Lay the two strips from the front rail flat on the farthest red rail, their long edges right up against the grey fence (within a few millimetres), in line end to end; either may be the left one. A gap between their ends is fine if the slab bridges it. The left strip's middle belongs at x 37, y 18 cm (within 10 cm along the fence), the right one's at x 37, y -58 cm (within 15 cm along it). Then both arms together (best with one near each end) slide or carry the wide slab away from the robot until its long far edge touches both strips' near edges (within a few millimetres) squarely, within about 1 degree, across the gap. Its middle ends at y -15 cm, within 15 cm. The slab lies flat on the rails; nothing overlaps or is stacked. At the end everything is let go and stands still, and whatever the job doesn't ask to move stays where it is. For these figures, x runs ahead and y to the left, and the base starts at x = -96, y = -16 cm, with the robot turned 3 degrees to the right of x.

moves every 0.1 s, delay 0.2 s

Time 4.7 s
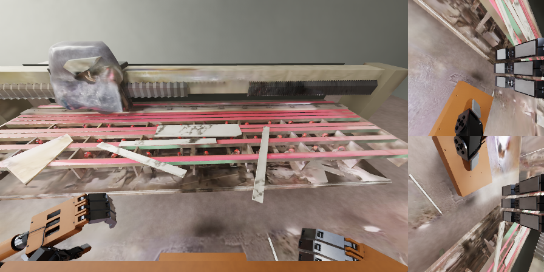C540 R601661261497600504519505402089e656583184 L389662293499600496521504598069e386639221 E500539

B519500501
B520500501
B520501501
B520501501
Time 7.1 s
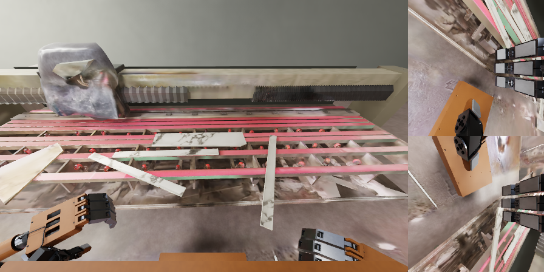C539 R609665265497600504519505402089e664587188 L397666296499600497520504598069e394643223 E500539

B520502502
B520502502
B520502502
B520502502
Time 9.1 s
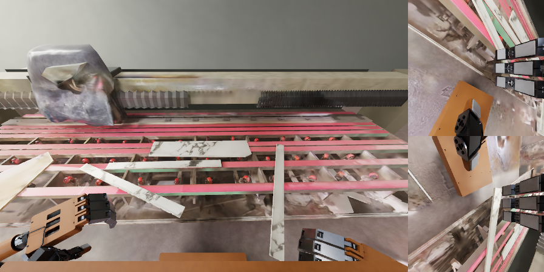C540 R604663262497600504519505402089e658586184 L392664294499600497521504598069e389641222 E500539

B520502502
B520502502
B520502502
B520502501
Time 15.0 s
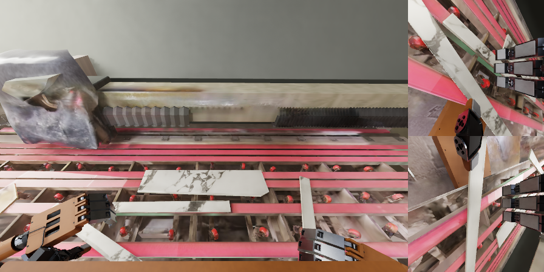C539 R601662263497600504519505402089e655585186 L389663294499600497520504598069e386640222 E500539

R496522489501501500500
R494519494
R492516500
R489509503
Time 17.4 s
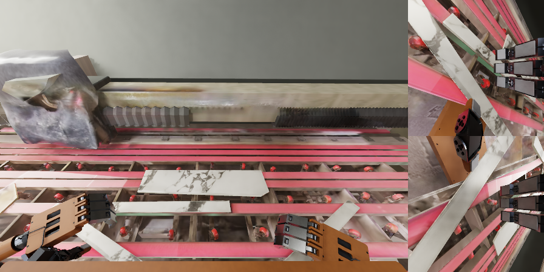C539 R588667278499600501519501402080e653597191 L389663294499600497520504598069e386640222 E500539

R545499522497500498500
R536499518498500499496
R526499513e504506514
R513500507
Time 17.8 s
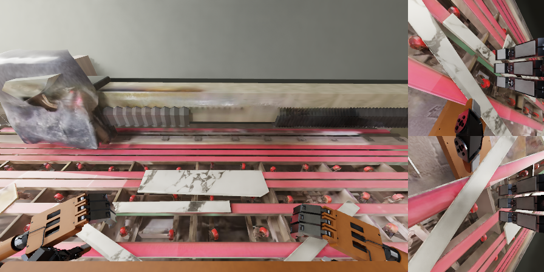C539 R607666287502600496519496402075e659597200 L389663294499600497520504598069e386640222 E500539

R503500502
hold
hold
hold
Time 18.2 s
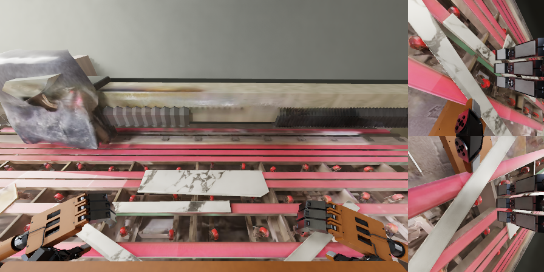C539 R612666290502600496519496402073e660598203 L389663294499600497520504598069e386640222 E500539

R501504499498500498500 L499506497498500501500
R502507498497500498500 L498513494496501502500
R504510498496499498500 L497518492495501502500
R505512498496499497500 L497520490494500502500e491496486
R503512499497499497500 L498518493495500502500e492496487
R501512499 L499515495497500502500
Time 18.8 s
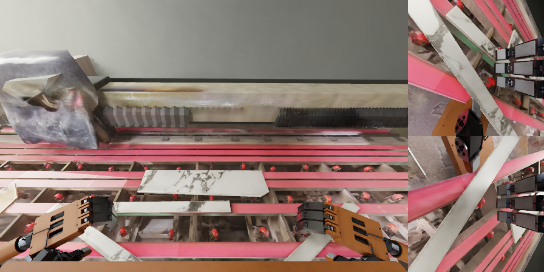C539 R613669289504600491519491402073e660598204 L388668292496600491521509597069e385639221 E500539

R502510499499500500495 L499510497
R501507499499500500495 L498507497
R502503497 L498504495
R502501495501500501500 L497501493501500499500
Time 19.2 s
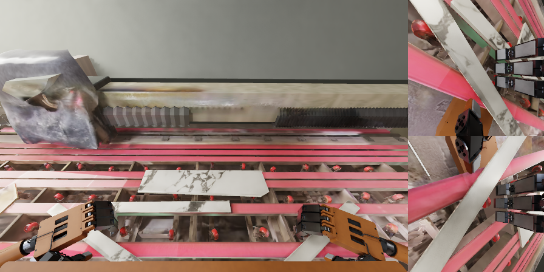C539 R614673289507599489520488403067e660600206 L387673290494599488520513597069e383638217 E500539

R502501495 L497501492501500499496
R502500495501500501500 L497500492501500499495e494497491
R502501495505500503496 L498501494505501497500e494497492
R501503496508500505500 L499503496509501496500
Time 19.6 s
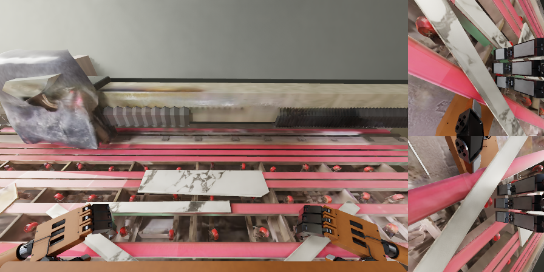C539 R615674288506599491519490402068e660601206 L386674288495599490520511597064e383638216 E500539

R499504497509500506500 L500503497510500495500
R500500500500500500500 L500500500500500500500 B500500500
R500500500500500500500 L500500500500500500500
R502500498504500501500 L500497499503500499500
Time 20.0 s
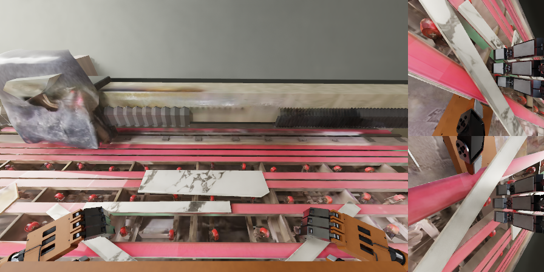C539 R616674287501600499520499402063e657604205 L385674287499600500521500598063e381637214 E500539

R499496498 L500495499
R500493500 L500498500
R500495500
R499499497502499502500 L501501498502500498500
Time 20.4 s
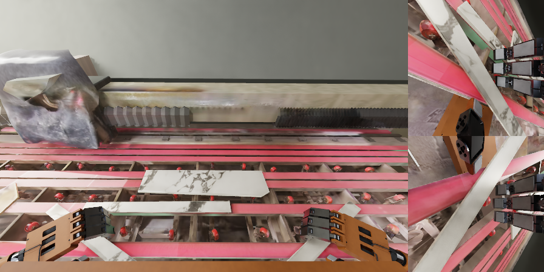C539 R616673287501600501519501402063e657603205 L385674287499600502521499598063e381637214 E500539

R498501496506499505500 L502501496505500496500
R498503498504500504500 L502502497503500497500
R499504499 L501504499
R500504500 L501504499
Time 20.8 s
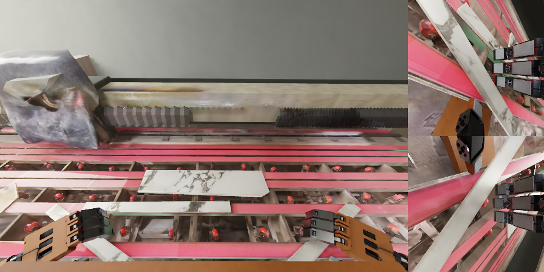C539 R616672286497600506520506402062e656604205 L385674286501600506521494598063e381637214 E500539

R500504500 L501505499
R500503500 L500503500
hold
hold
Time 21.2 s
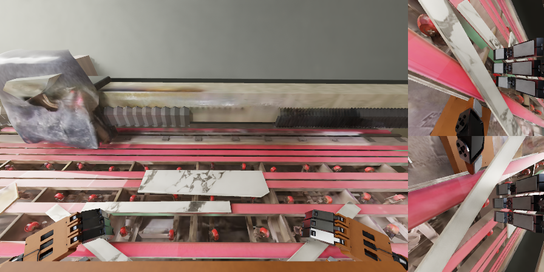C539 R616673286496600506520507402062e656606205 L385675286503600506521493598063e382637215 E500539

hold
R500500498
R499500496500499500500
R501500496
R502501495
R501503497
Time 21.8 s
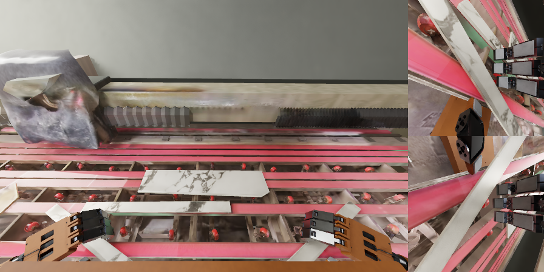C539 R616673286496600507520508402062e655606205 L385675286503600506521493598063e382637215 E500539

R500504499
R500505499
R500505499
R500503499
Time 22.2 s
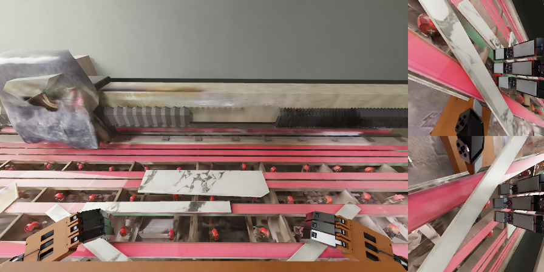C539 R616674285496600507520508402063e655606205 L385675286503600506521494598063e382637215 E500539

hold
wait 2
R500499499502500501500
R500498499504500502500
R499499499502500502471 L500501500500500500470
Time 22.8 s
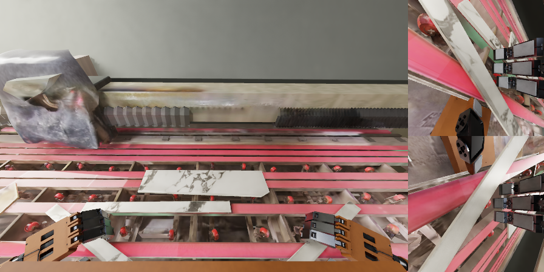C539 R616675285496600508520509402063e655607206 L385675286503600506521494598063e382637215 E500539

R500500500500500500471 L500501500500500500470
hold
hold
hold
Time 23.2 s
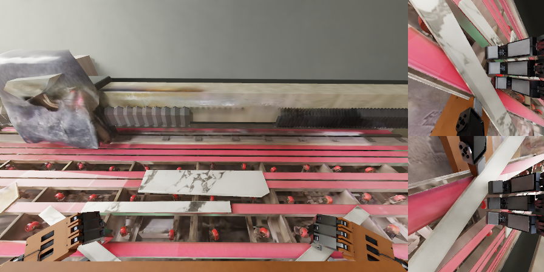C539 R616675284494599510520511403033e654608206 L386676285503600505521494598033e381637214 E500539

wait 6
R500498500500500500508
R500496500500500500508
R502497500499501500514
R505499500498502500513
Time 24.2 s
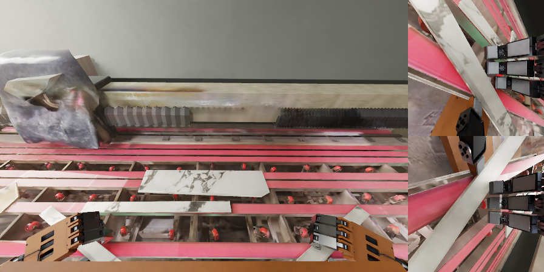C539 R616674284495599510520511403040e654607206 L386676285503600505521494598033e381637214 E500539

R505499501498502499514
R505499501498502499511
R503502499
R501504499
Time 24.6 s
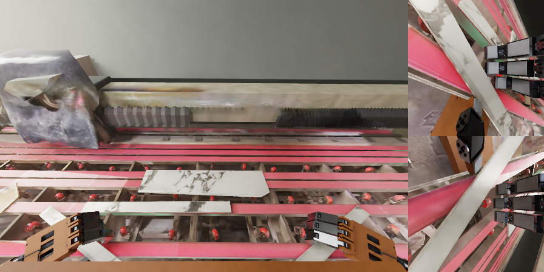C539 R618674284496600507518508402064e655606205 L386676285503600505521494598033e381637214 E500539

R501504499
R500504499
R500503500
hold
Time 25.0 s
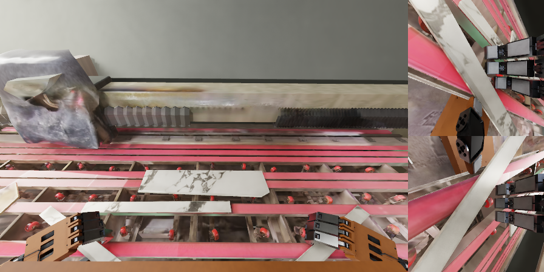C539 R619675284496600506517507402065e655606205 L386676285503600505521494598033e381637214 E500539

hold
hold
R500500500500500500468
R500500500500500500468
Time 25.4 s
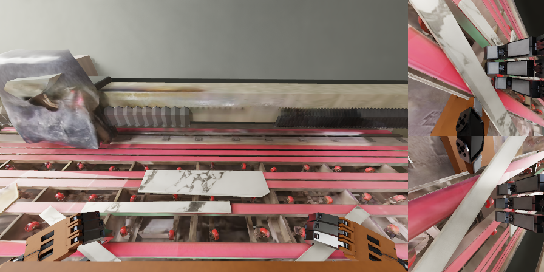C539 R619675284496600507517507402065e655606205 L386676285503600505521494598033e381637214 E500539

R501499498
R500497499
hold
hold
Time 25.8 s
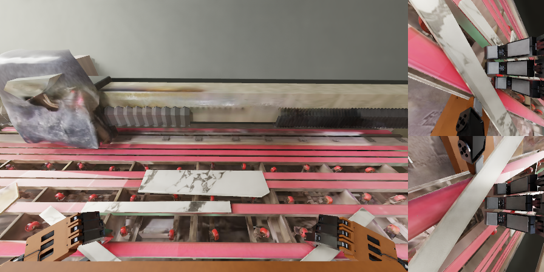C539 R619675284497600507517508402033e655606205 L386676285503600505521494598033e381637214 E500539

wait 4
R500498500 L500498500
R500497500 L500496500
R500493500 L500492500
R500488502 L500488500
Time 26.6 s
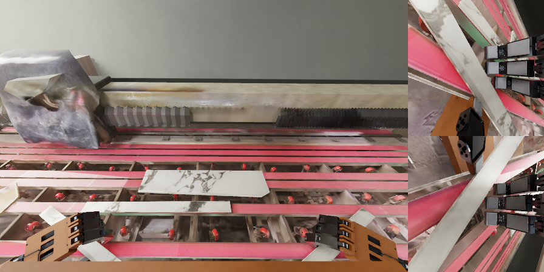C539 R619675283496600506517507402033e655605204 L386676285502600505521495598033e382637214 E500539

R500482503 L500483503
R499478505 L500478504
R491481512501505500500 L503480511501496500500
R483485518500509500500 L505484516500492500500e511499491
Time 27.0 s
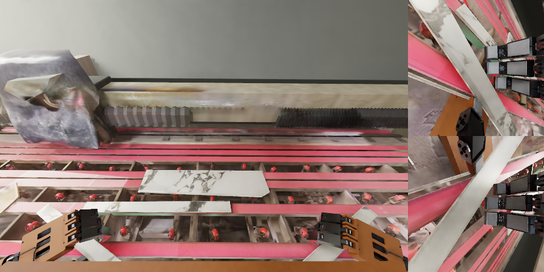C539 R618669284496600506517506402033e657601202 L386669286503600505521495598033e383637213 E500539

R474490523500513500500 L508490521500489500500e517499489
R468496526500515500500 L510496524500487500500
R466498527499516500500 L511498525499486500500
R466497528499516500500 L511497525499485500500
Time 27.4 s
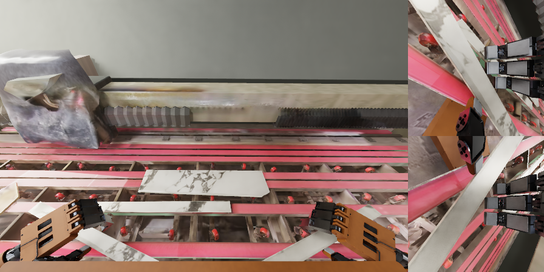C539 R612663291498600507506507400033e656598196 L387664292501600506511494599033e387637211 E500539

R468497527500516499500 L510497524500486500500
R469498526500515500500 L509497524500487499500e528497496
R478499518499511500500 L507498517500491499500e517496493
R486499511500506500500 L505499510500494500500
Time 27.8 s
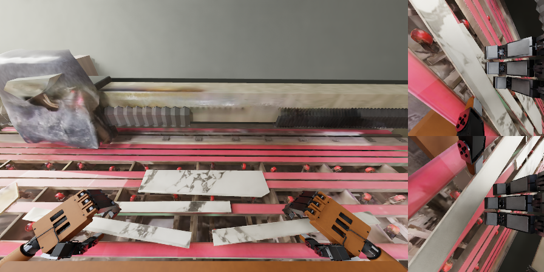C539 R597663303500600506482505402033e646602188 L392663303500600505490495599033e401638211 E500539

R495500506500503500500 L502499504
R499500502
hold
hold
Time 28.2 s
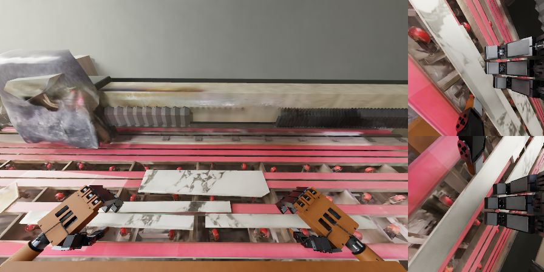C539 R590662308499600504471504404033e640606186 L394663308499600505479495598033e407637210 E500539

hold
B505500500
B510500500
B515500500
B518500500
B519500500
